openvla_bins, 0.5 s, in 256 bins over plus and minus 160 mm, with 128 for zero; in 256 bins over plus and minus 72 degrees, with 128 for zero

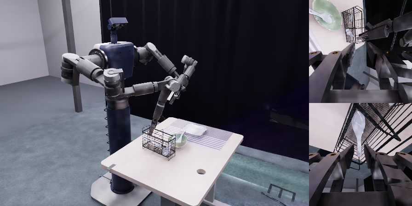R -22 177 1433, -31 89 33, -9 31 -95, 25. L 103 -17 1524, -53 75 -39, -38 -62 -68, 30. Camera 781, 0 -94 -34

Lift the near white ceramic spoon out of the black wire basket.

123 147 138 129 127 128 89 128 128 128 128 128 128 109
